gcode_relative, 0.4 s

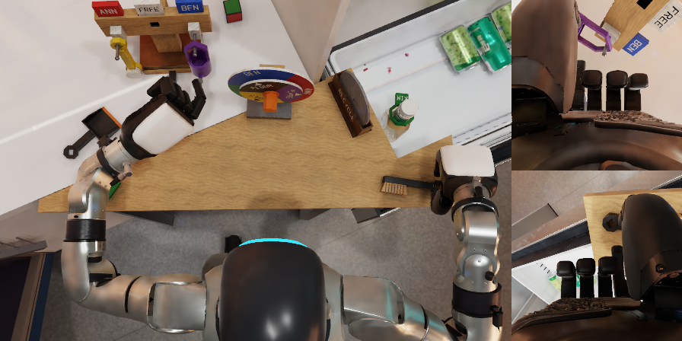R 203 -333 53, 4 26 -97, 99 -17 0, 33, tips -64 76 186, -70 127 192, -56 85 122, -74 95 116, -93 101 109. L 376 159 129, 82 -38 -42, 12 84 -52, 44, tips -25 -64 198, -26 -128 204, -29 -83 134, -49 -87 131, -70 -93 128. Camera 81 27 878, 18 0 -98, -1 -100 0

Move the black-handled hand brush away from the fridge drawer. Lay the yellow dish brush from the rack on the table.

T1 G91 G1 X0.0 Y0.0 Z0.0 A0.0 B0.0 C0.0 S38.6
T2 G91 G1 X16.0 Y43.8 Z-3.9 A10.3 B-10.4 C5.8 S39.2
T2 M100 (index) 0.0 0.9 -0.3
